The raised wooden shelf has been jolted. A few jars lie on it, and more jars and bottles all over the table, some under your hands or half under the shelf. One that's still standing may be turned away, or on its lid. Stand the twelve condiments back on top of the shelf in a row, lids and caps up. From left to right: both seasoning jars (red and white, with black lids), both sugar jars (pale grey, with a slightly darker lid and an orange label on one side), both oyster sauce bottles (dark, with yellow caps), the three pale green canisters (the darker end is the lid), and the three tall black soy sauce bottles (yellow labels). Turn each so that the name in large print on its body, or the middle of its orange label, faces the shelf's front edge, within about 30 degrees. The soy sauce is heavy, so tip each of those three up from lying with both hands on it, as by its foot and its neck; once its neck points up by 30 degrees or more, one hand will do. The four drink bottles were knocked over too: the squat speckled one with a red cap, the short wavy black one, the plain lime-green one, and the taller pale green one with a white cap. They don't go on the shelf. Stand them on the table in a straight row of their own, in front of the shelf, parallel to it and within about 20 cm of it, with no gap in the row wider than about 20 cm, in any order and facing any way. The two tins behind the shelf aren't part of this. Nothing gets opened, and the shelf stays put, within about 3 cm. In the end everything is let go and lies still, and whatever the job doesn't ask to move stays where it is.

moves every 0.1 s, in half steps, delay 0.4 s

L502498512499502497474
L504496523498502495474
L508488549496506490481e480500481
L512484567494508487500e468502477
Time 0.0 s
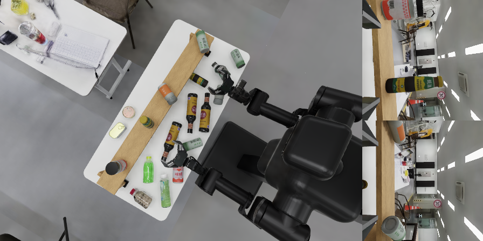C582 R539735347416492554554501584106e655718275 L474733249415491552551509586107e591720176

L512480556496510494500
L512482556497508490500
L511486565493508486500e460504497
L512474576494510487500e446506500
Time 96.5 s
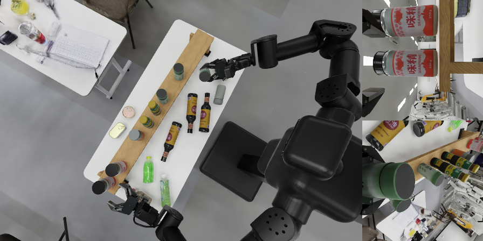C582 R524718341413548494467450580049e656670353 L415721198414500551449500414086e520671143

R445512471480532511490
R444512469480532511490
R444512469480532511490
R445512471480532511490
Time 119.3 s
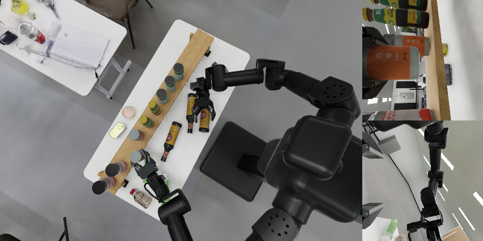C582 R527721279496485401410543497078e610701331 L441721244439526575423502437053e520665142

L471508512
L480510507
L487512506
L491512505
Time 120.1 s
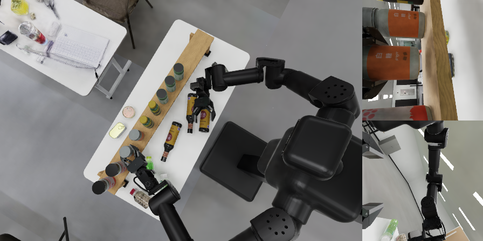C582 R527721279496485401410543497078e610700332 L428726249437526573424500435053e515673152

L497508501
L500504500
hold
hold
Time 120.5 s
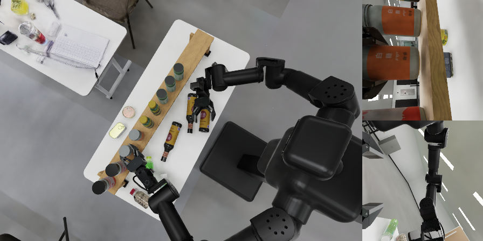C582 R527721279496485401410543497078e610700332 L427729250437525573424500435053e515675154

R501504507504500501481 L500500500500500500516
R503508514506500502481 L502498501500502500516
R508520533516498504487 L502498501500502500513
R515528549523498507500
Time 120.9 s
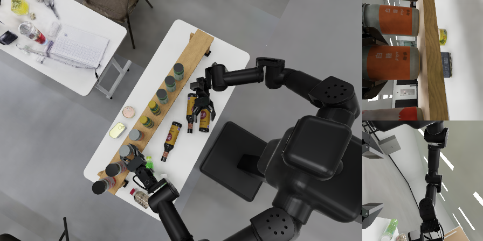C582 R527721279496485401410543497078e610700332 L427729250437526573424500435053e515676154

R515530560526498510500 L503498493
R516534562528498511500 L506496490
R510524545519498507500 L507498492
R512524546519498507500 L518496481
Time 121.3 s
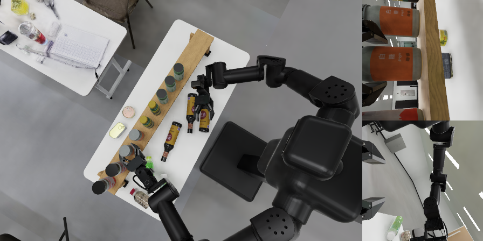C582 R528724284497493400409541500060e610698334 L427729250437525574424500435067e515675154

R515532554525498508500 L528490468
R512524546519498506500 L523494470
R512524546520498508500 L535498477496502499500
R515530554526498510500e503476520 L549498479493504497500
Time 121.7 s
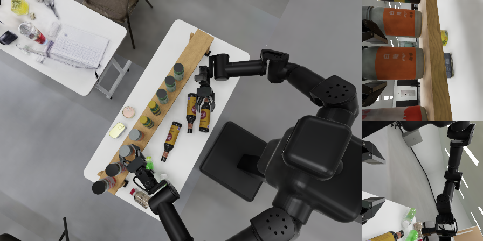C582 R531731295498510400406534505060e611695338 L428728249437525574424500435067e516674152

R513524548519500506500e501478518 L540500482493504497500
R511524548519498506500 L548508500489508496511
R513530553524496510500 L564518513483512493511
R511524548521498506500 L554512515487510495507
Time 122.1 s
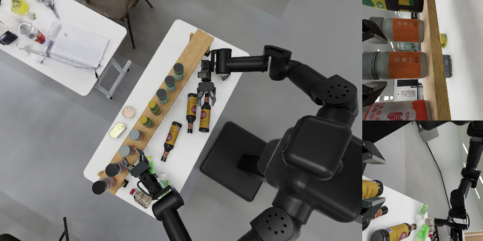C582 R533737304498526403404526509060e612693340 L434725243438526574423499436067e518670146

R511522543517500505500 L550514520486510497500
R511524543520498508500 L559520526483512495500
R512528550521498506500 L565520531483514493500
R512526550520500508500 L563518530483514495500
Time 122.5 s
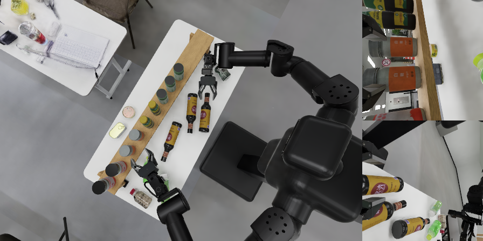C582 R536742315497540409403519511060e613689343 L445727244444534575419497441077e520666141

R512526550520500508500 L563520530481514494500
R515526549521498506500 L564518534483514495500
R511526548523498507500 L564518534483514495500
R510526549522498509500 L566520533481514493500
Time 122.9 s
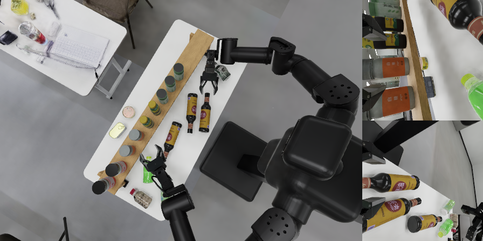C582 R538747324495553415402512513060e614688344 L457731249452545575414493449078e520665141

R512526550520498508500 L565518532483514493500
R508516529512500503500 L564516534483514495500
R503504508 L565520532481514494500
L566516535483514495500e487524533
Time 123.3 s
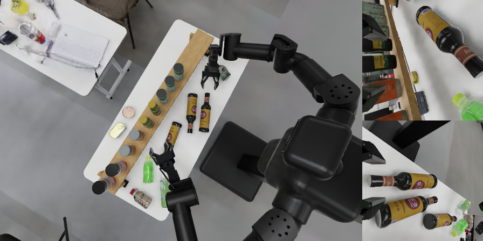C582 R540753335493566425401503513060e615686346 L470736255461558572409490459078e518665144

L565518532483514495500e487526538
L568520534483514493500
L565518532483514493500
L565516532483516495500
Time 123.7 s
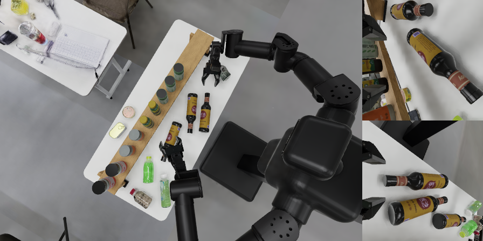C582 R542756340491571430401500513060e615685346 L483740261470569566405489469078e514667150

L563518532483516495500
L561520531483514495500
Re496492505 L559522530481512494500
Re496492505 L563520532481514494500
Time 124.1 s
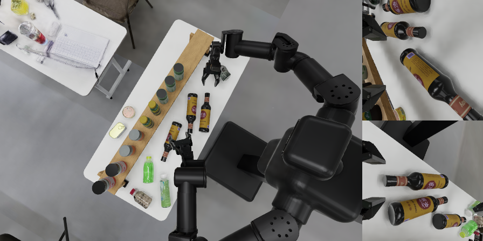C582 R542756340491571430401500513060e615685346 L496744268480578559402490480078e511672159

L561520531483514495500
L560520528483514495500
L560522528481514494500
L553520528483512495500
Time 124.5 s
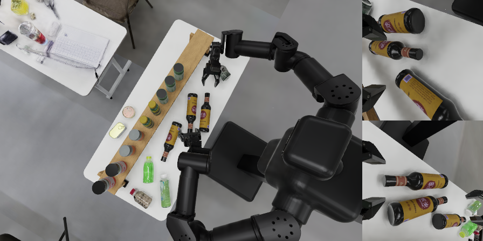C582 R542756339491571430401500513060e615685347 L510748274489586550401492492078e508675173

L534512518488508497500
L526510510490506498500
L526512510490506498500e508510540
L530512512492508499500
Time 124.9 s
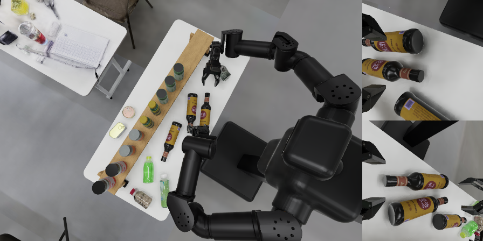C582 R542756339492571430401500512060e615685347 L523752280498592539400496502078e507678188

L524510510492506499500
L519508506492504499500
L513506505
L511506504496502499500
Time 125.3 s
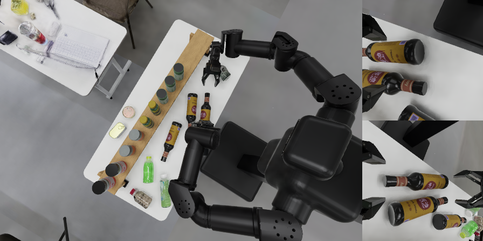C582 R542756339492571430401500512060e615684347 L529754283501594533400498508078e508679197

L512506503494504498500e499486519
L512506503494504500500e498484521
L509504504
L506504502
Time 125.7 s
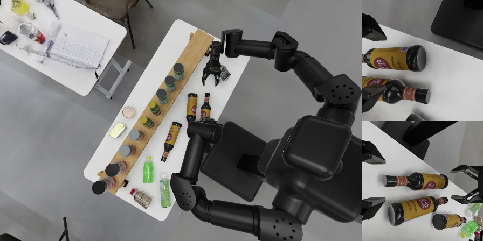C582 R542756339491571430401500512060e615684347 L533755285503596529401500510078e509680203

hold
hold
hold
hold
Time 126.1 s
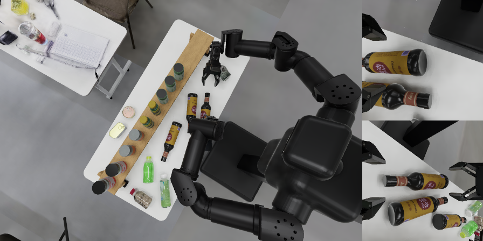C582 R542756339491571430401500512060e615684347 L535756286504596527401500512078e509678206

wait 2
R499508493 L502504505
R498514488 L503508514
R499530471 L506522524
R497542458 L507534531
R499550448 L508548527
R498552445 L507556525
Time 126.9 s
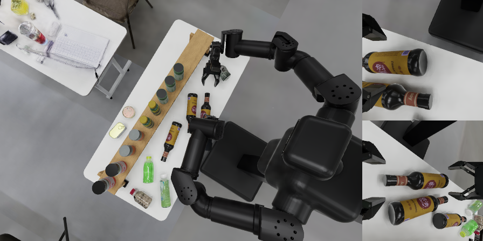C582 R541756339491571430401500513060e614685347 L535757287503596526401500512078e510679208

R499548450 L506558517
R499544454 L506554513
R499534465 L503542508
R499526470 L503534503
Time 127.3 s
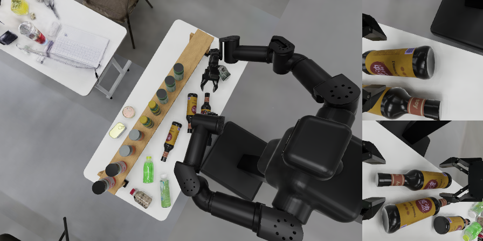C582 R540764332490571430401499513060e613688344 L536764293503596527401500512078e513681213

R499518480 L503522503
R501512487 L502514501
R502506494499498502460 L502504501498500499461
R502504494499498502460 L500502500498500499461
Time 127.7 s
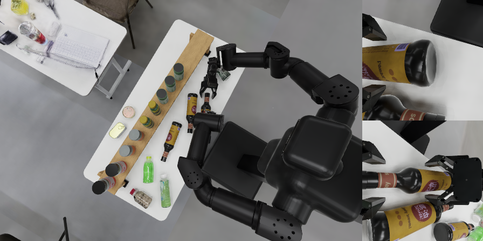C582 R540772324491571430401500513060e612691341 L537774296503596526401500512078e516684217

R501504496500500500462 L500500500498500499472
R500502496500500500480 L502500501500500500477
R500502496500500500480 L502500501500500500477
R500502496498500499480 L502500501500500500477
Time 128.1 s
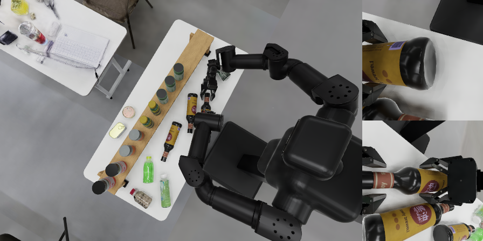C582 R540773323491571430401499512039e611692340 L537777297503597526401500512064e517685218

R500496496 L502492501
R500490496 L502486501
R499470497 L502470501
R497452501502500501490 L498452506
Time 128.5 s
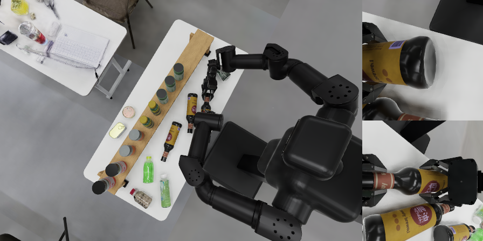C582 R540773323491571430401499512030e611692340 L537777297503597525401500512062e517685218

R491438505509496506490 L496442511511496504490
R486430507515492510490 L493440512519492507490
R484426509523488512490 L493446517527490509490
R481426510529484514490 L494448519530486510490
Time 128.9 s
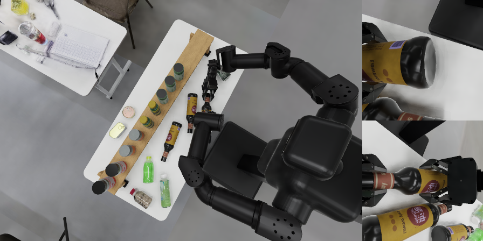C582 R540771322492571430401501512030e614691342 L537774295504597524401501512062e517685217

R479424509531482515490e519464523 L494450519534484512490
R480424507533482515490e514468519 L494450519534484512490
R481424503533482515490 L493450519534484512490
R481424505533482515490 L492450520536484512490
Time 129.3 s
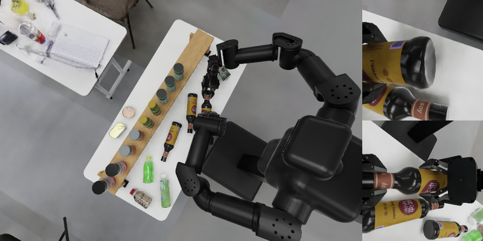C582 R537757323491579439400493506030e620683349 L536764297495593537400493505062e514685210

R480424503533482515490 L491448522535484514490
R480424501533482515490 L491448522533484513490
R483426500533482515490 L491448522534486512490
R484426498533482513490 L492448520536486512490
